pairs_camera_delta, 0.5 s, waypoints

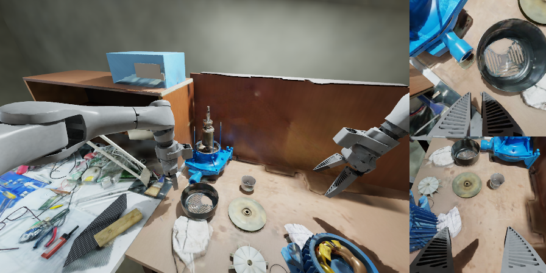R 438 167 614, -41 73 54, 26 -48 84, 119. L -137 224 756, 3 83 55, 38 50 -78, 23. Base. Camera 651, 0 -87 -50

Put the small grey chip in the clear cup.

R: position x=+0 y=+0 z=+0 rotation rx=+0.0 ry=-0.1 rz=+0.0 grip=+1 | L: position x=-20 y=+43 z=-2 rotation rx=-3.6 ry=-3.7 rz=-0.1 grip=+1 | base forward=+0 left=+0 turn_left=+0.0
